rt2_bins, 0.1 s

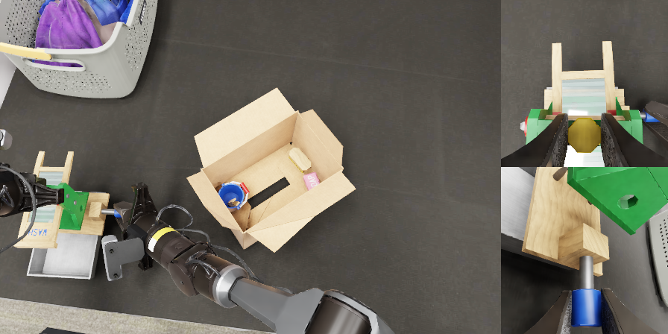R 271 248 68, 44 74 -51, 72 5 69, 19. L 264 351 209, 45 0 -89, 5 -100 2, 22. Camera 85 -12 854, 36 4 -93, 12 -99 0

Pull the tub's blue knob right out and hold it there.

0 128 128 128 128 128 128 236 128 128 128 128 128 128 226
